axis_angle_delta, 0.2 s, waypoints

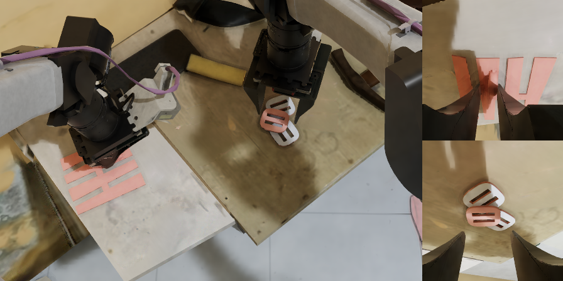R 360 -33 42, -2 -1 -100, -29 -96 2, 54. L 291 236 15, 7 -15 -99, -88 -48 1, 19. Camera 7 -3 708, 41 10 -91, 4 -99 -9

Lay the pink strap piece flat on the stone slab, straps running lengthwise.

right position: 0.0 0.1 -0.2; rotation: 0.67 -0.73 0.13 0.5; gripper: 5.4
left position: -0.1 0.1 -0.2; rotation: 0.23 0.97 0.08 0.5; gripper: 0.3
